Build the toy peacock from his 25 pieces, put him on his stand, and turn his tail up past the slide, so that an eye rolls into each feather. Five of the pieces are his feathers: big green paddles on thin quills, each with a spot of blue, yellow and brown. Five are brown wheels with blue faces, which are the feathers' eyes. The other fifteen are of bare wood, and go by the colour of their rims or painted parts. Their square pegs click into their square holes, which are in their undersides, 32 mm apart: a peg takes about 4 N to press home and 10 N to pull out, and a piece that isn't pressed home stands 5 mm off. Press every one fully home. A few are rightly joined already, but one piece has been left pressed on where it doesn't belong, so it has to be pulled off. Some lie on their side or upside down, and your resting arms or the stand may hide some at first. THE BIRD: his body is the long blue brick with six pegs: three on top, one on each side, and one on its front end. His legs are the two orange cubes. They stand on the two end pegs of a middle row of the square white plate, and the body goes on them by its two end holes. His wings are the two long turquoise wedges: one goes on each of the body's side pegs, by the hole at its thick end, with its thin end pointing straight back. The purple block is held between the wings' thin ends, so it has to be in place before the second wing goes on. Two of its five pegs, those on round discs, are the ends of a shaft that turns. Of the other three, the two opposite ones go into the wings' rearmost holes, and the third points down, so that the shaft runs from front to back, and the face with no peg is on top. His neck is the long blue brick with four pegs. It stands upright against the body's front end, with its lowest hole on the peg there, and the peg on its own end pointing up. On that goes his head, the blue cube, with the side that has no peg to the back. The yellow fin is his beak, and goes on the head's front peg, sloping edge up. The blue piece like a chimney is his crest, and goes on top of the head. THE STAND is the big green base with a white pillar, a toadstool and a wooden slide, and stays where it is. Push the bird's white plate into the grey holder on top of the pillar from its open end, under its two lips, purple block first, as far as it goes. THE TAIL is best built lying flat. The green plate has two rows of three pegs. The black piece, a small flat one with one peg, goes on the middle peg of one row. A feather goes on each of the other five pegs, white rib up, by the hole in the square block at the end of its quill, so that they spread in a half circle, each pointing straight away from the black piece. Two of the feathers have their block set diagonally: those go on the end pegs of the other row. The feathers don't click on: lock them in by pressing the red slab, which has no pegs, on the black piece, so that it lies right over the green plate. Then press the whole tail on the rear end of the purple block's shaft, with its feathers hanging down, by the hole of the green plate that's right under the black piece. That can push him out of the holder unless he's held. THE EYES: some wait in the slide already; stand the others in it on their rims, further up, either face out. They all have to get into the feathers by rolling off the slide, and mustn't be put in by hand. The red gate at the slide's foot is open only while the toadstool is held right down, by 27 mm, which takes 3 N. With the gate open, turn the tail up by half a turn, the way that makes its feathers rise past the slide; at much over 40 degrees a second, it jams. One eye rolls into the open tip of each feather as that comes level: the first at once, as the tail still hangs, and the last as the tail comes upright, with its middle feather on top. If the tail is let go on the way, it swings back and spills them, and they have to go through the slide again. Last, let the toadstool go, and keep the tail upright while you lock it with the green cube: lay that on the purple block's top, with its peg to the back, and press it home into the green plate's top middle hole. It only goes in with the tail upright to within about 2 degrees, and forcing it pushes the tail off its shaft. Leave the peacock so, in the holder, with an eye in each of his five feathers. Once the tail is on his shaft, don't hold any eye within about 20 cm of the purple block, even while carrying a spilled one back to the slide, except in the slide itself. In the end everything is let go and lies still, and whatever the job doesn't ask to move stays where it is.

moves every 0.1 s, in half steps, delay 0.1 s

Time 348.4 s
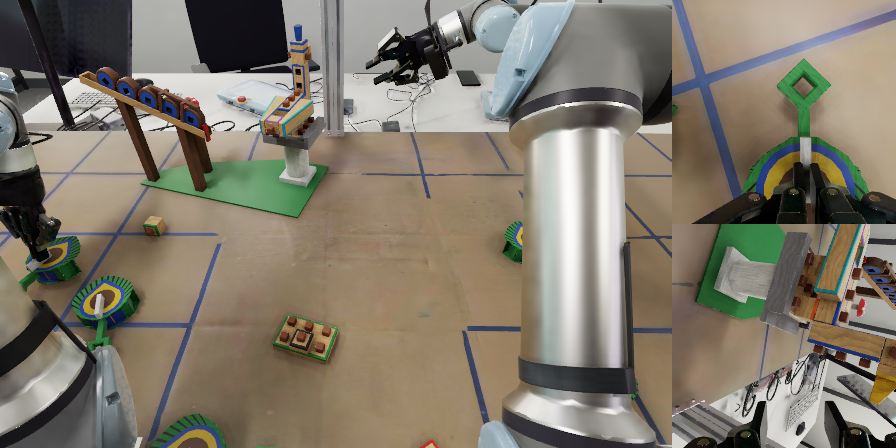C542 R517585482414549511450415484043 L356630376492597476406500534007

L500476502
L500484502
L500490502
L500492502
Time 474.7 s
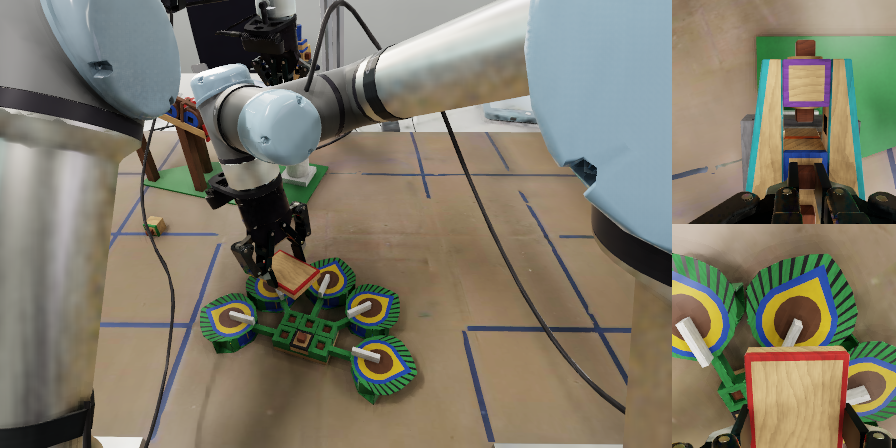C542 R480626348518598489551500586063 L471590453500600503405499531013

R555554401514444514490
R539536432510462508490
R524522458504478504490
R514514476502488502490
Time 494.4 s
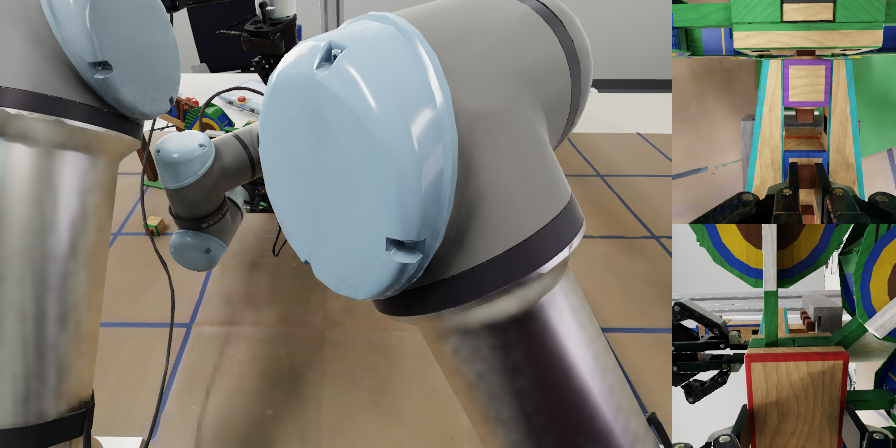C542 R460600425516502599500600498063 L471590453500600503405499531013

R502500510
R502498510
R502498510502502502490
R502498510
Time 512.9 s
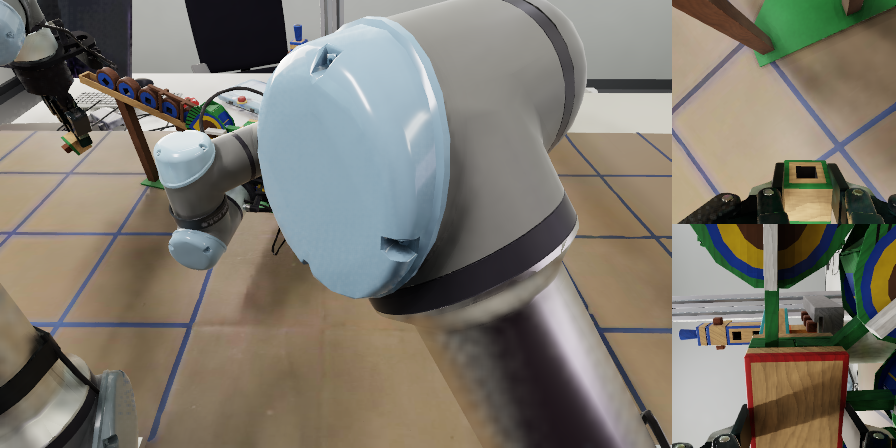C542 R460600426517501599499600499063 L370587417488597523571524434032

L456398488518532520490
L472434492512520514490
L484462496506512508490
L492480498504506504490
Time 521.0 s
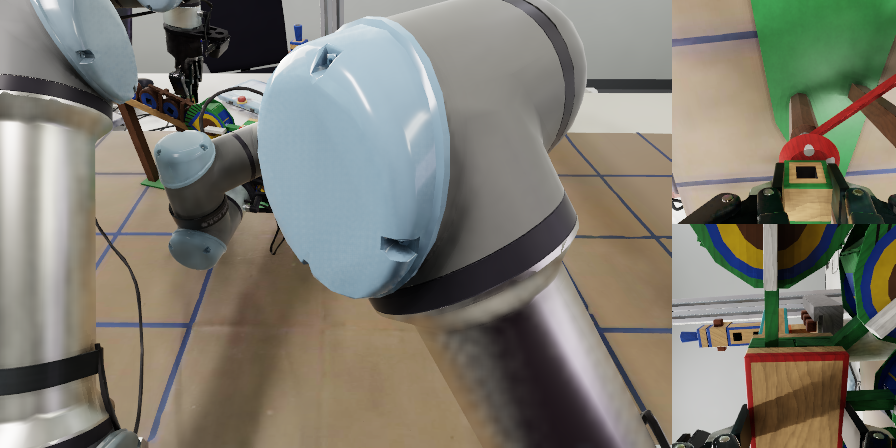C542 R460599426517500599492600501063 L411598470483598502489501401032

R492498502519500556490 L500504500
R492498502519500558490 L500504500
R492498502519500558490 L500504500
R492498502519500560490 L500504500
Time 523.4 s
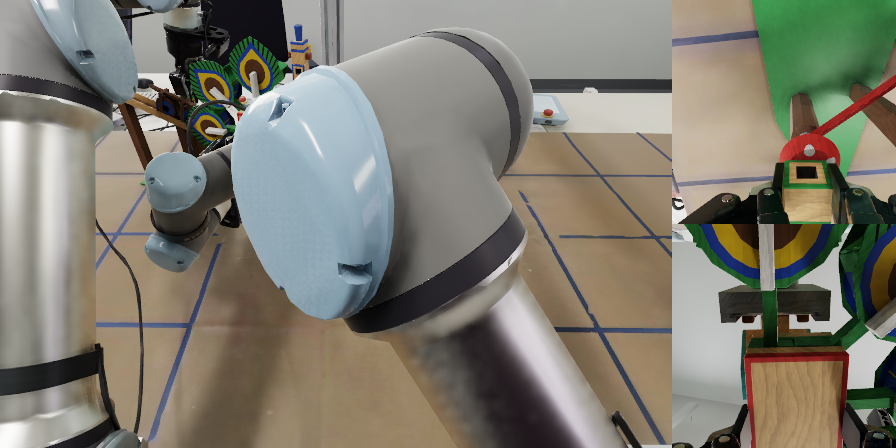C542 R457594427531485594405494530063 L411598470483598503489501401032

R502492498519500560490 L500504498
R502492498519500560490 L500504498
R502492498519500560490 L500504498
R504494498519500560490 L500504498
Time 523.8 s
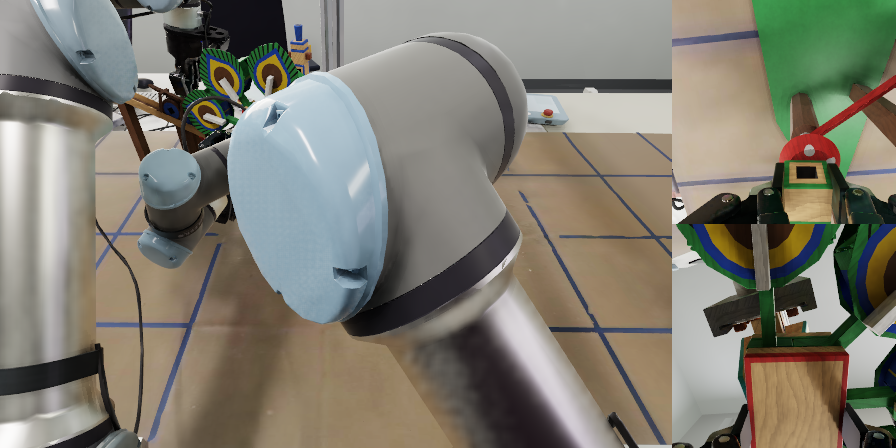C542 R457593427535486593411465529063 L411598470483598503489501401032

R504494498521500560490 L500504498
R504494498521500558490 L500504498
R504494496521500558490 L500504498
R504494496521500558490 L500504498
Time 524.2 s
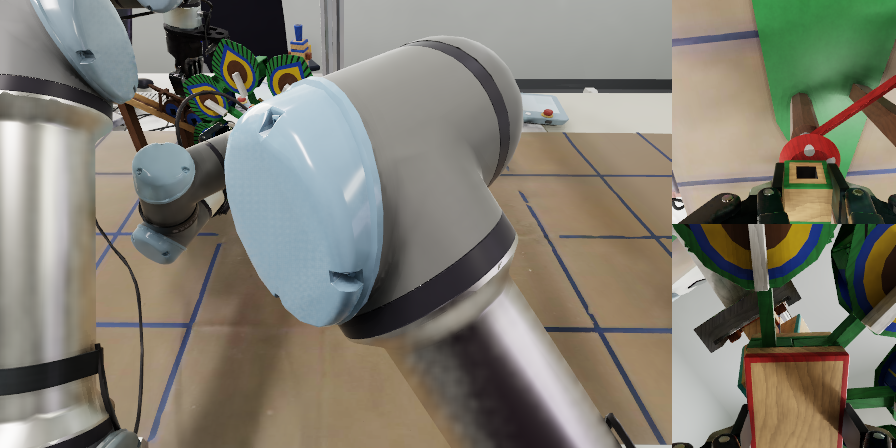C542 R458592427538487592420445525063 L411598470483598503489501401032

R506496496519500560490 L500504498
R506496496519500560490 L500504498
R506496498519500560490 L500504498
R506496498519500558490
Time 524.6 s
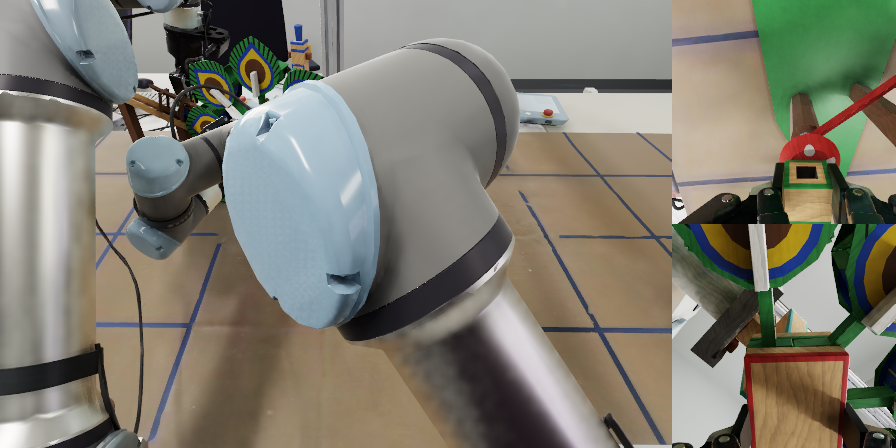C542 R459591427541490591439423519063 L411598470483598503489501401032

R504498498515500546490 L500504498
R504498498514500544490
R504498496515500546490
R504500498512500536490
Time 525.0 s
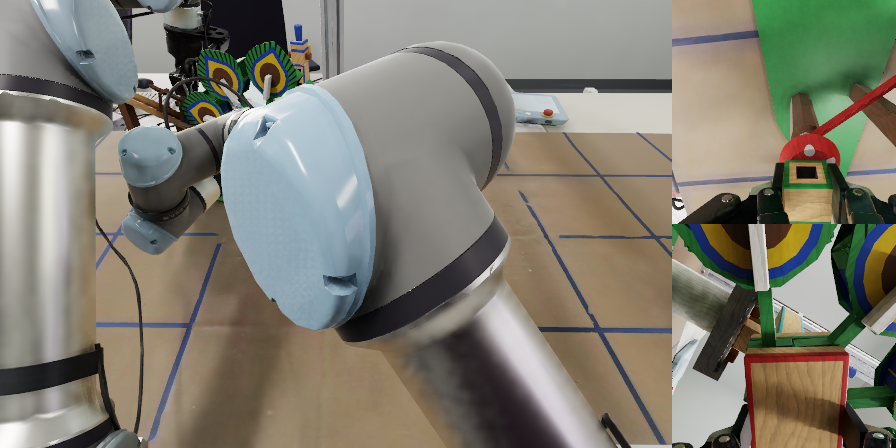C542 R459591427543492590453413515063 L411598470483598503489501401032

R504500496512500540490
R504500496514500542490
R504500498512500536490
R504500498512500540490
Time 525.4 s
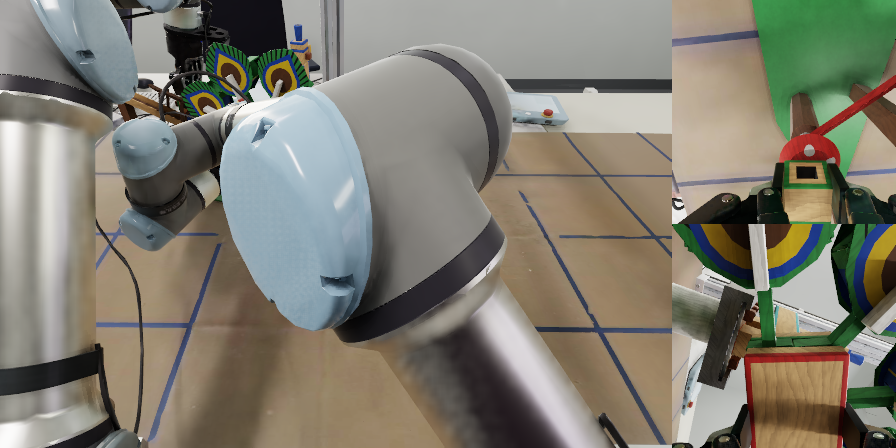C542 R460591426544495590469405509063 L411598470483598503489501401032

R504500496514500542490
R504500498512500536490
R504502498512500540490
R506502498514500542490
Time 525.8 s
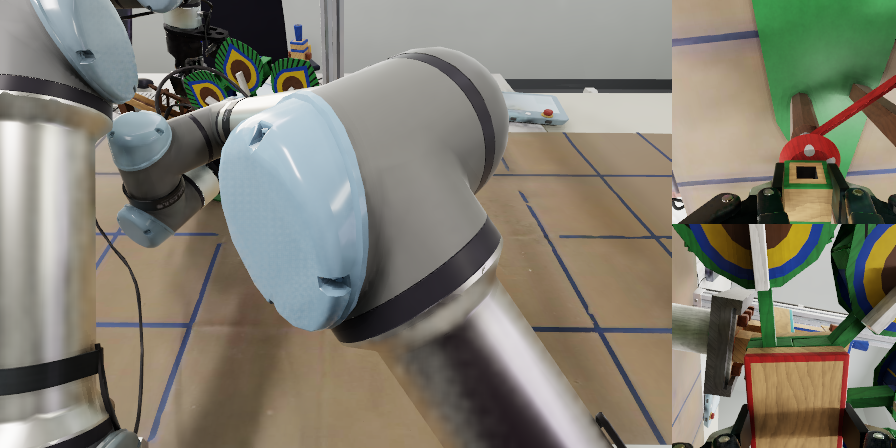C542 R461591426544497590484401504063 L411598470483598503489501401032

R504502498510500536490
R504502498508500528490
R502502498504500516490
R502502500502500510490
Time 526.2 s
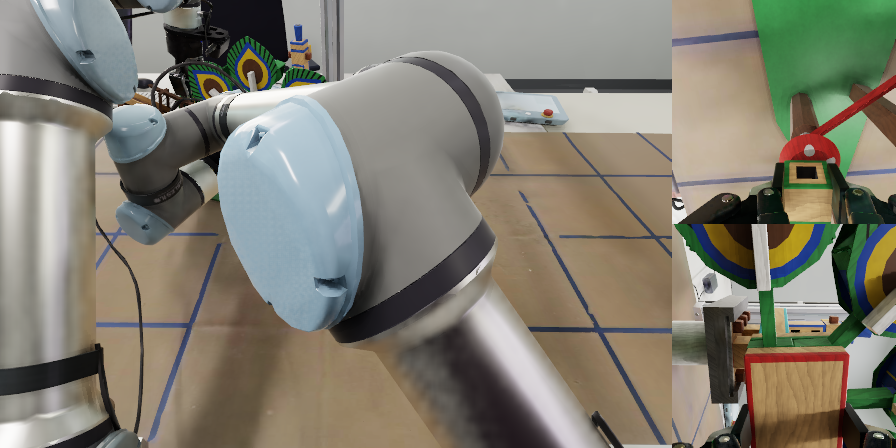C542 R461591426545499589498400500063 L411598470483598503489501401032

hold
hold
hold
hold
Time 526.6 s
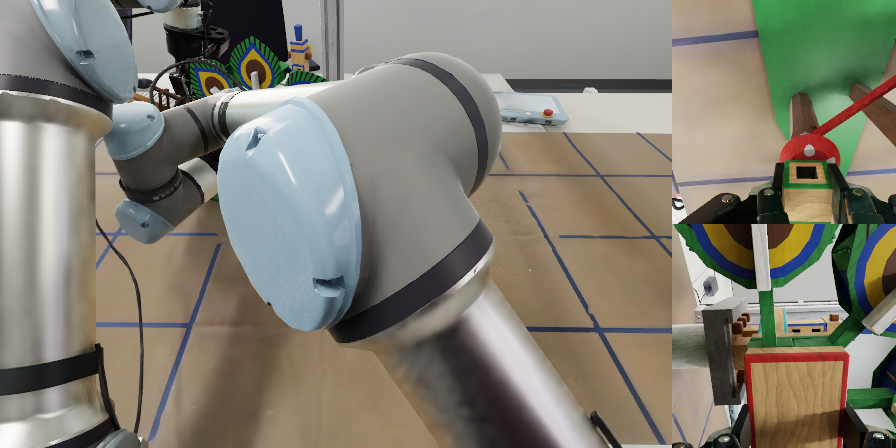C542 R461591426545500589501400499063 L411598470483598503489501401032

hold
hold
hold
hold
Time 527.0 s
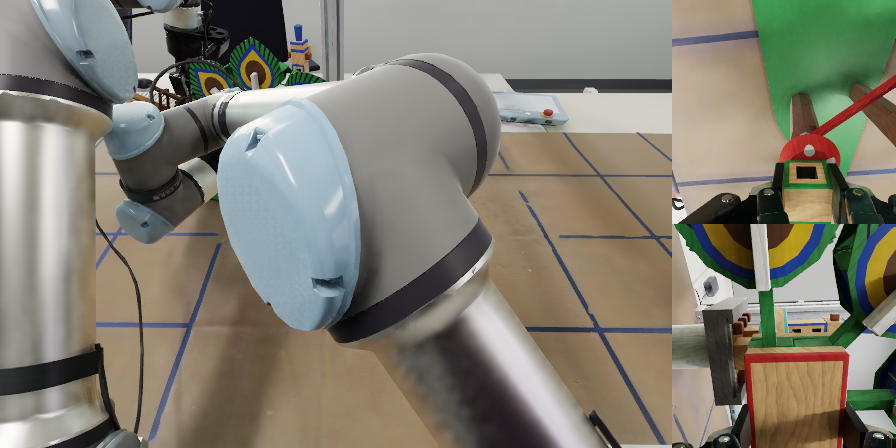C542 R461591426545500589501400499063 L411598470483598503489501401032

hold
hold
L500492498
L500482498
L500472498
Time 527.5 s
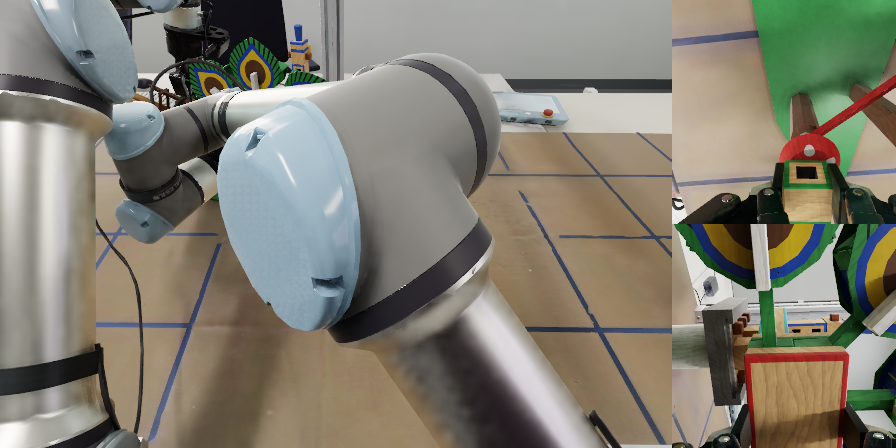C542 R461591426545500589501400499063 L411598470483598502489500401032

L500462500
L500456500
L500454500
L500454500
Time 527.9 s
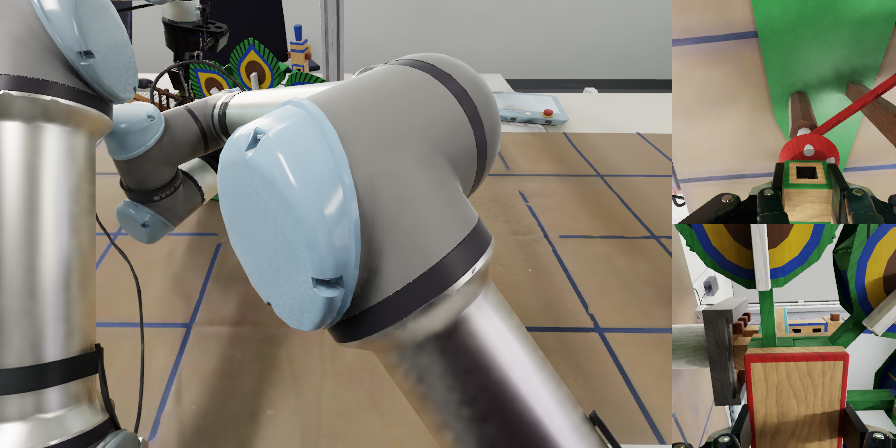C542 R461591426545500589501400499063 L410594470483598502489500401032

L500454500
L500464500
L500474500
L500484500
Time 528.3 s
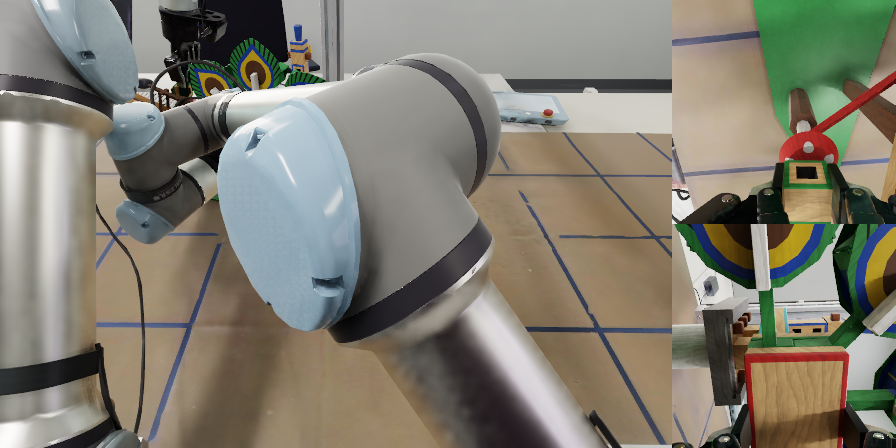C542 R461591426545500589501400499063 L410589470483598502489500401032

L500490500
L502494500
hold
hold
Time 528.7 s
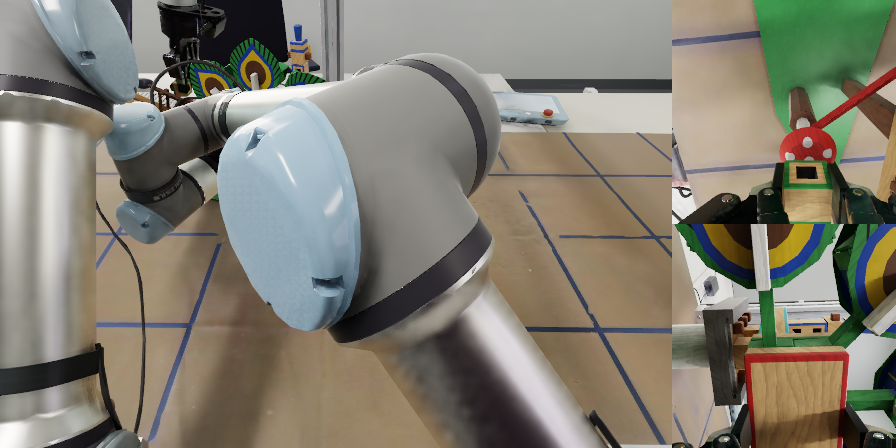C542 R461591426545500589501400499063 L410588470483598502489500401032

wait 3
L508498498502496498490
L534492494502488494490
L570480483504476488490
L608462473506462484490
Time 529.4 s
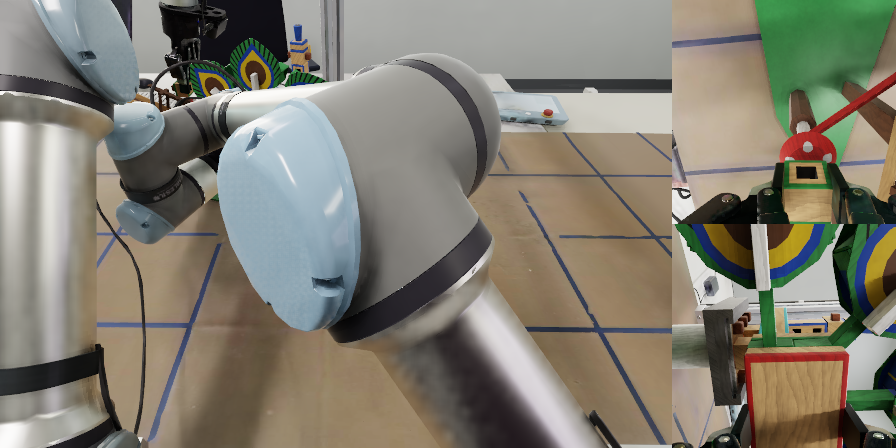C542 R461591426545500589501400499063 L413588469484599502492501400032

L640448460506452478490
L659440452504444476490
L663438448502442474490
L647442448500446476490
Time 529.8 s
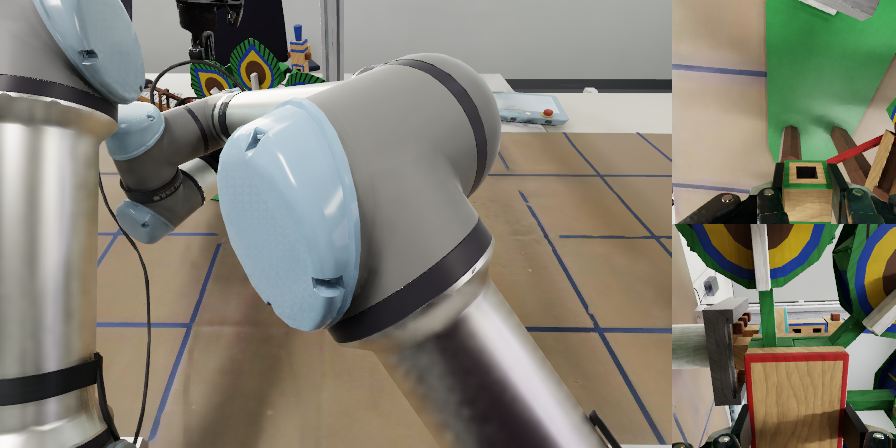C542 R461591426545500589501400499063 L432582464494600501516502401032

L618452457500458482490
L578466469500472488490
L546476481500484494490
L524484490500492496490
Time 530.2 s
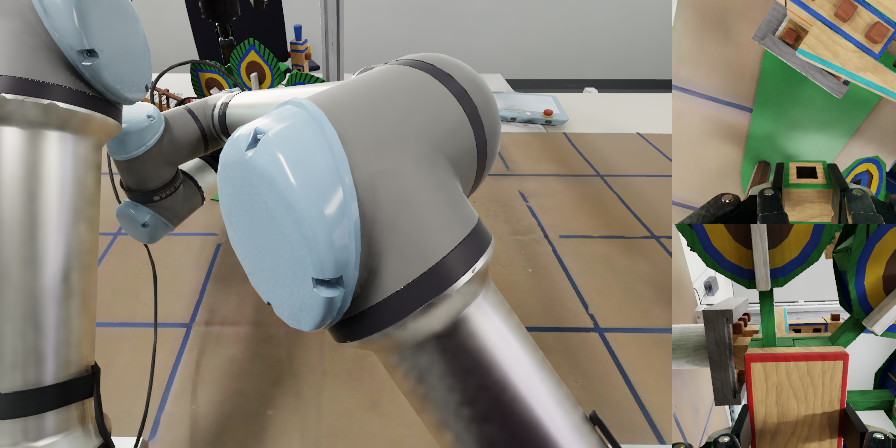C542 R461591426545500589501400499063 L443578460500600501530501404032

L510490496
L504492498
L502492498
L500494500
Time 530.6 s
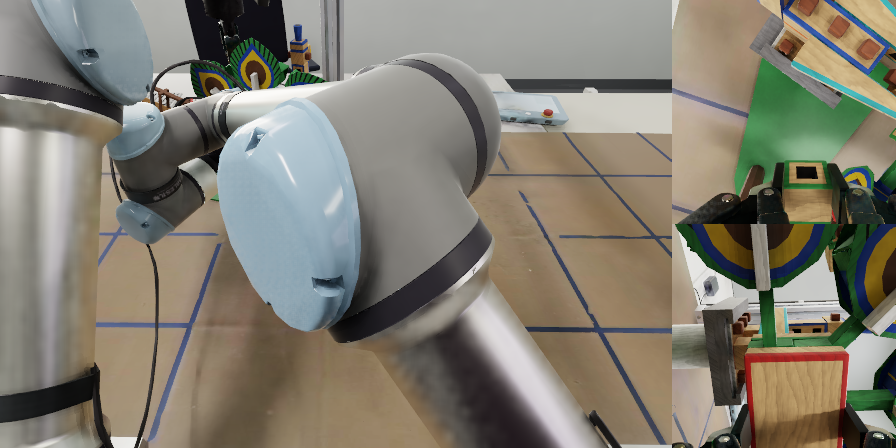C542 R461591426545500589501400499063 L444577460501600500531500405032

L500494500
hold
hold
hold
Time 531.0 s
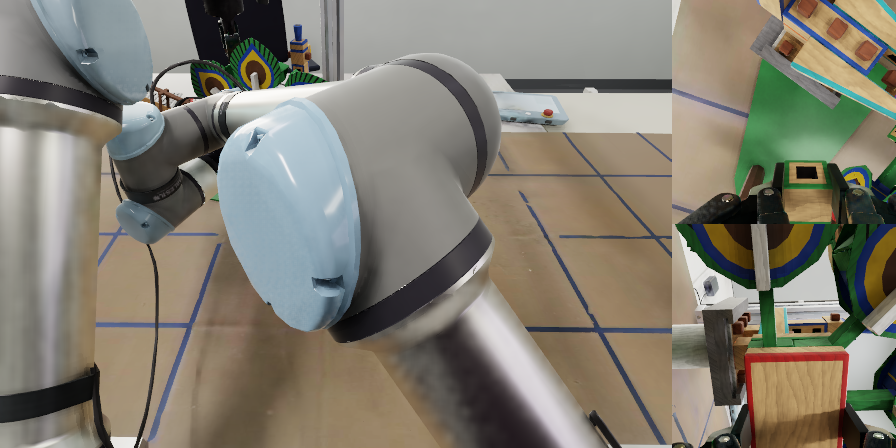C542 R461591426545500589501400499063 L445576460501600501531500405032

L502502498500498500490
L508506494498490502490
L516510490496480502490
L528516482494468502490
L540522476490454504490
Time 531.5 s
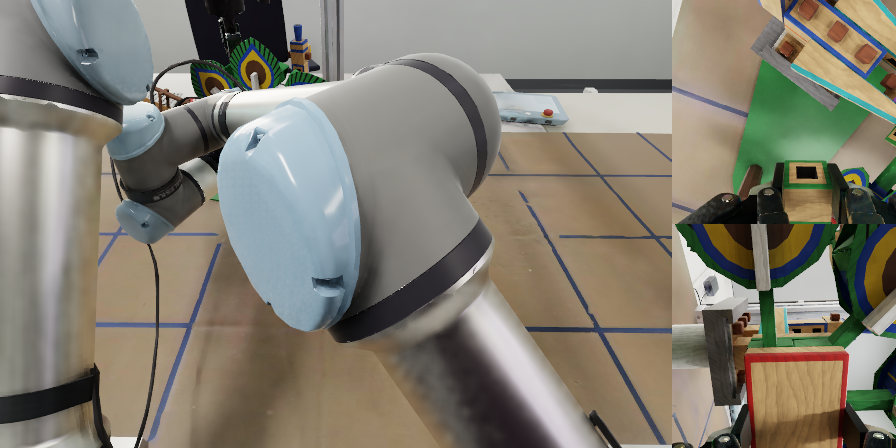C542 R461591426545500589501400499063 L446576459500600500536500407032

L550526469488444504490
L558532463486434506490
L564534457486426508490
L567534453486422510490
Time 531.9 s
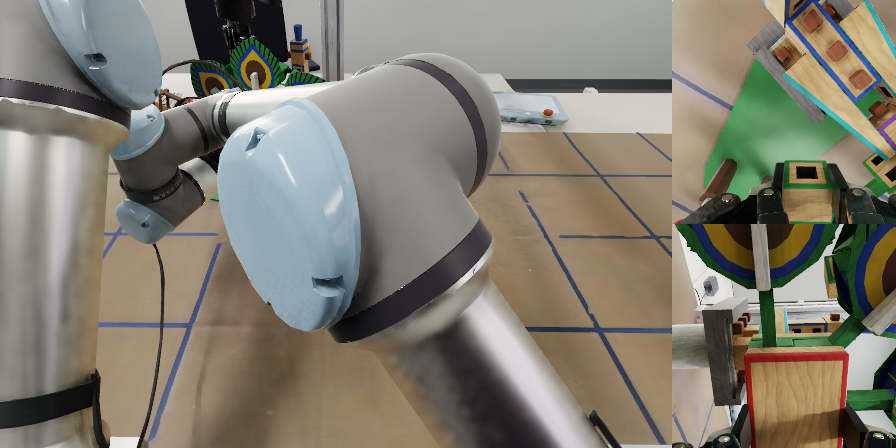C542 R461591426545500589501400499063 L452579455499600495557497418032

L567536451486420512490
L567534451486420512490
L563532453488424514490
L558530457490430514490
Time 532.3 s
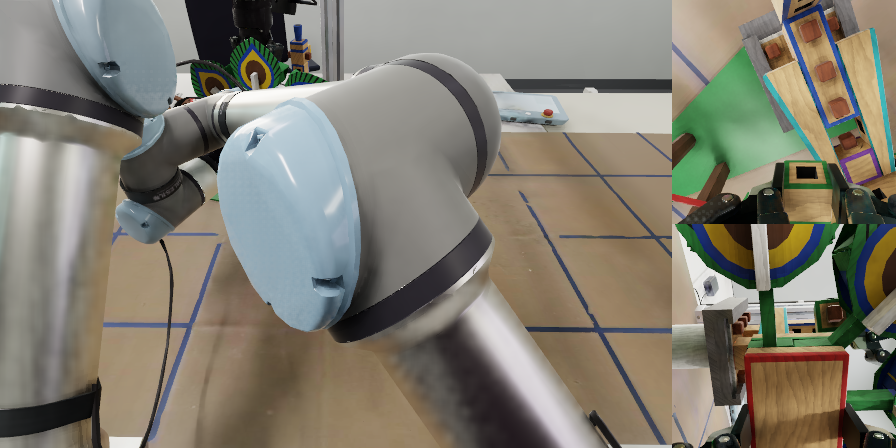C542 R461591426545500589501400499063 L460582449497599489581496441032

L550528461490438514490
L542524468492448512490
L530520476494462508490
L520516484496476506490
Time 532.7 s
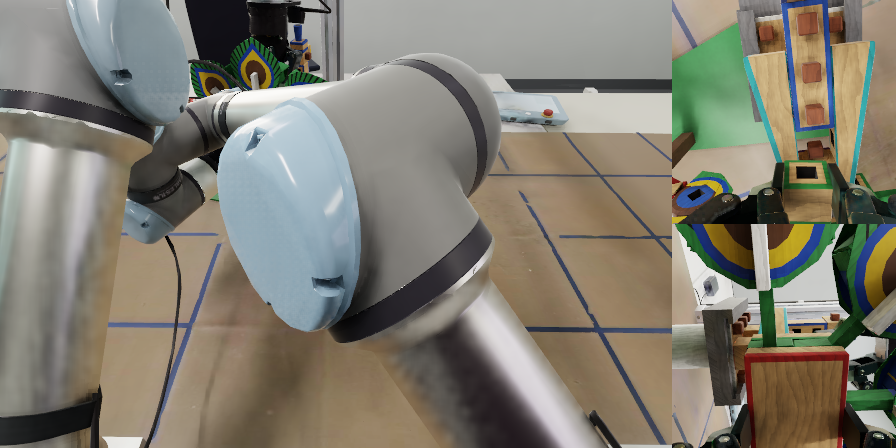C542 R461591426545500589501400499063 L466584444495599485593499463032

L512512492498486504490
L506512494498494502490
L502510498
L500510498
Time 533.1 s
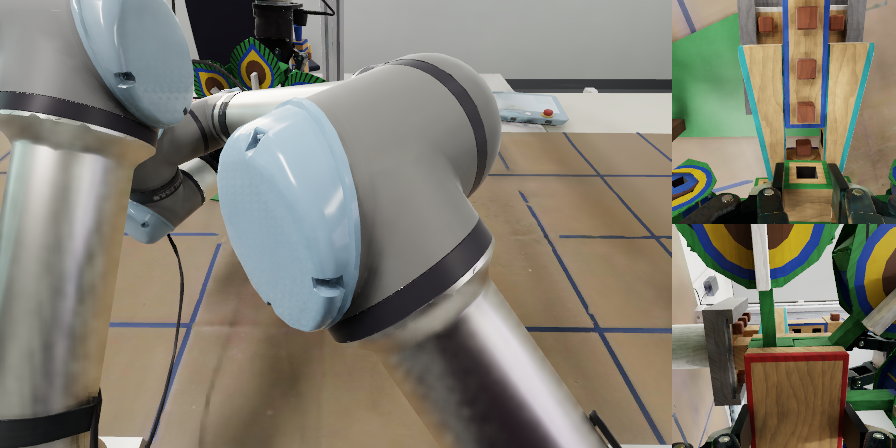C542 R461591426545500589501400499063 L467585443495599484595500469032

L500508500
L500508500
L500504500
hold
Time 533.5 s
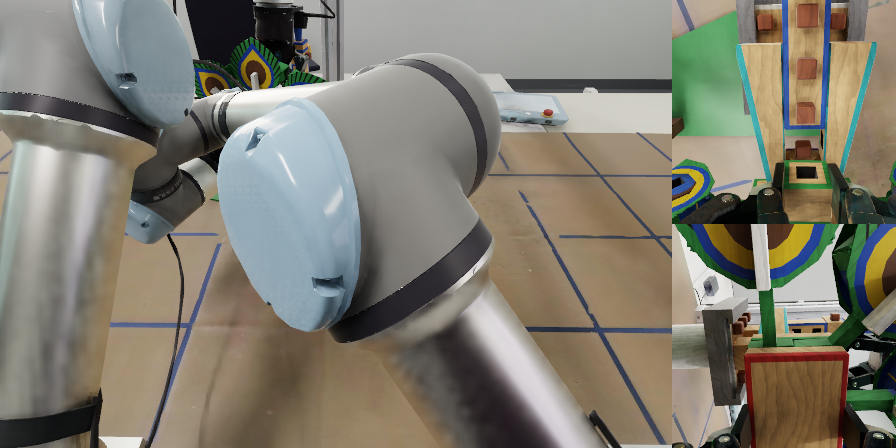C542 R461591426545500589501400499063 L467586443494598484595500469032

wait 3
L500502500
L500504500
L500506498
L500508500500498500490
L500504500
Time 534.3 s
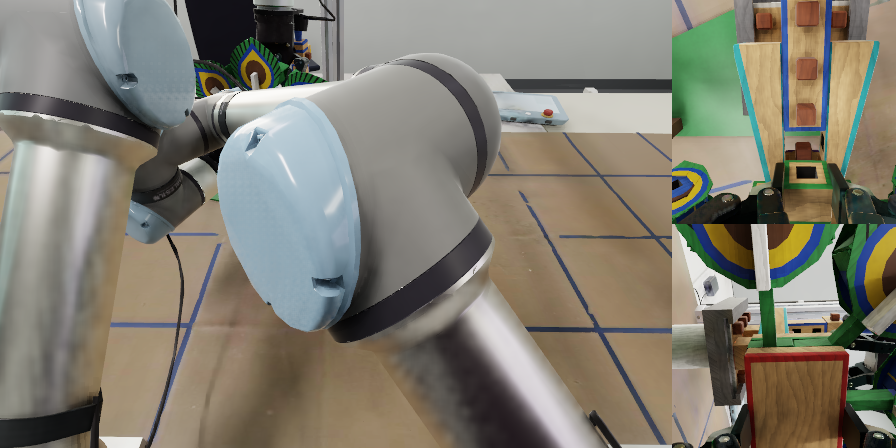C542 R461591426545500589501400499063 L467587443494598483595500468032

L500502500
L500502500
L500504498
hold
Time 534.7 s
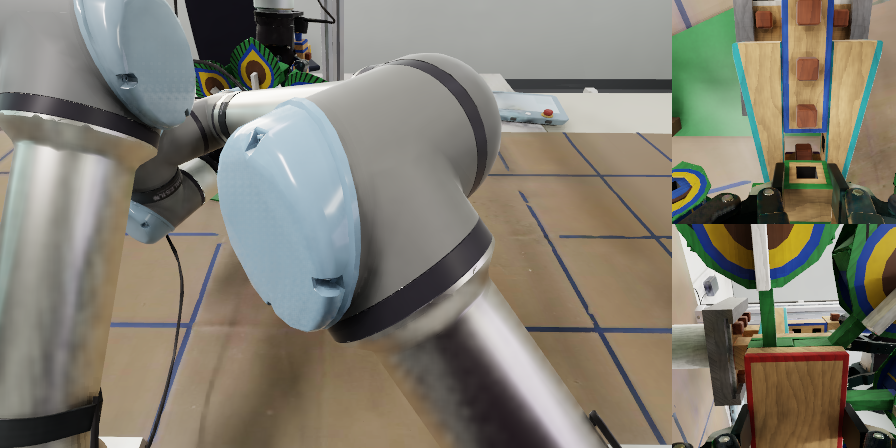C542 R461591426545500589501400499063 L467588443494598483595500469032

L500502498
L500500496
L500500494
L498500494
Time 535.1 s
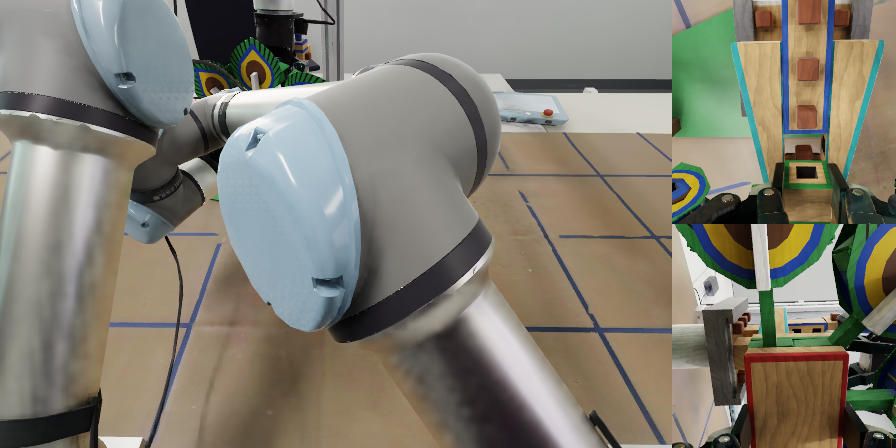C542 R461591426545500589501400500063 L467588443494598483595500469032

L498500492
L498500492
L498500490
L498500492
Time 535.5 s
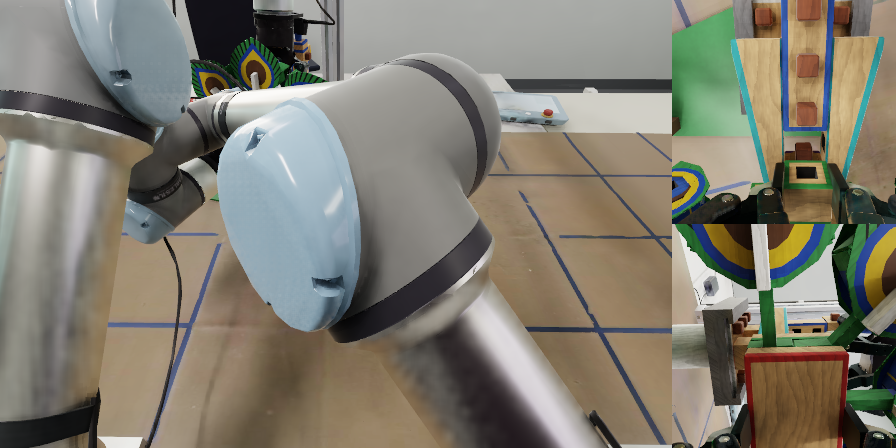C542 R461591426545500589501400500063 L467588442494598484595500469032

L498500494
L498500496
hold
hold
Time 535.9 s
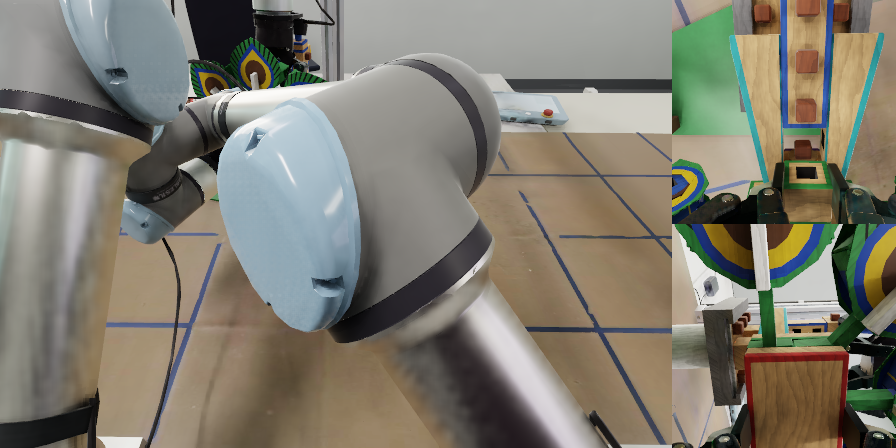C542 R461591426545500589501400499063 L467588442494598483595500469032

hold
L498500496
L498500494
L498500492
L496500492
L496500492
L496500490
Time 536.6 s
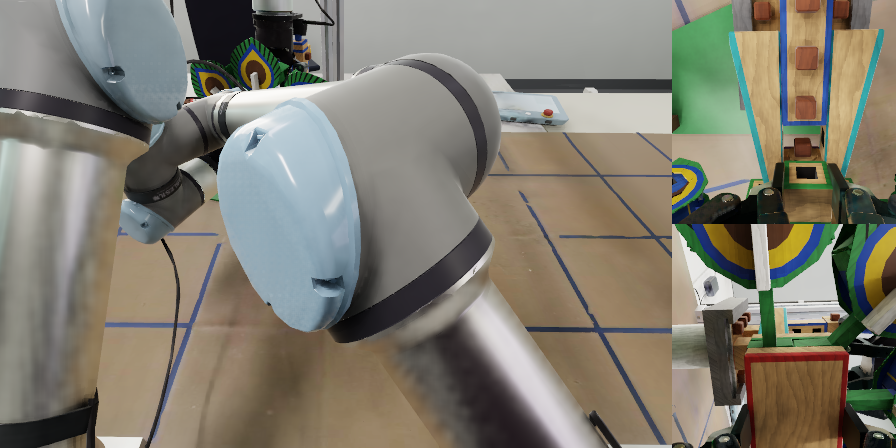C542 R461591426545500589501400499063 L467588441494598484595500469032

L496500490
L496500490500498500490
L496500490
L496500490
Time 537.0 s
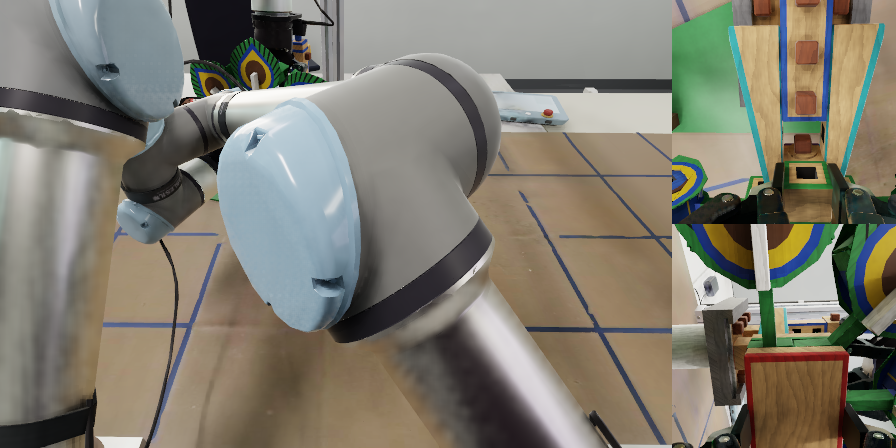C542 R461591426545500589501400499063 L467588440495599484595500469032

L496500490
L496500490500500500490
L496500492
L498500494
